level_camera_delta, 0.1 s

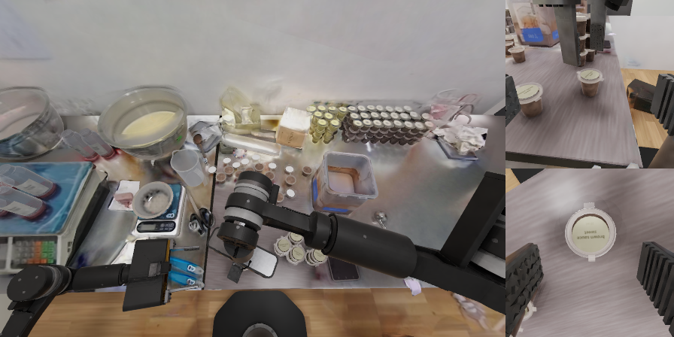R -18 553 57, 0 100 0, -91 0 42, 59. L -146 542 37, 98 18 11, 12 0 -99, 80. Camera 631, 1 85 52, 100 -1 0

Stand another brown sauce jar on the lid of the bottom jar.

R502498531502519501501 L500500500500500500500
